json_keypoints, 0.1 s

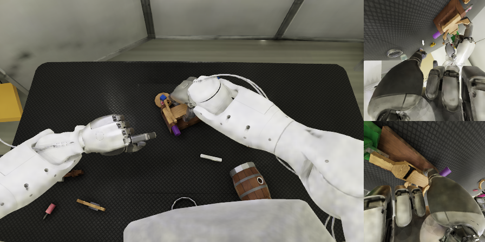R 557 54 51, 0 0 -100, -90 -44 0, 38, tips -43 -74 200, -40 -119 200, -18 -77 99, 1 -78 93, 19 -85 82. L 425 153 136, 32 -68 -67, 30 -59 75, 31, tips -48 78 197, -46 117 198, -21 74 101, -1 77 95, 18 83 84. Camera 176 52 786, 42 0 -91, 1 -100 0
{"right": {"points": [557.6, 54.5, 171.5, 583.6, 66.7, 51.4, 531.0, 41.2, 51.6], "thumb": [-43.1, -73.8, 200.1], "index": [-39.5, -119.4, 200.2], "middle": [-18.5, -76.9, 99.2], "ring": [1.3, -78.3, 93.2], "little": [19.1, -84.8, 82.0]}, "left": {"points": [387.0, 234.0, 215.9, 432.8, 137.7, 155.1, 417.4, 168.2, 116.9], "thumb": [-47.7, 77.9, 196.8], "index": [-45.8, 116.7, 197.6], "middle": [-21.0, 74.2, 101.4], "ring": [-1.0, 76.8, 94.7], "little": [17.6, 82.9, 83.6]}}

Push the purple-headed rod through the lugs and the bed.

{"right": {"points": [554.1, 52.4, 171.5, 562.8, 56.3, 51.5, 544.9, 47.4, 51.6], "thumb": [-43.1, -73.7, 200.2], "index": [-39.9, -120.3, 200.4]}, "left": {"points": [386.6, 233.8, 216.0, 432.6, 136.5, 156.4, 416.3, 168.8, 115.9], "thumb": [-47.7, 78.0, 196.7], "index": [-45.7, 116.5, 197.5], "little": [17.5, 83.1, 83.5]}}
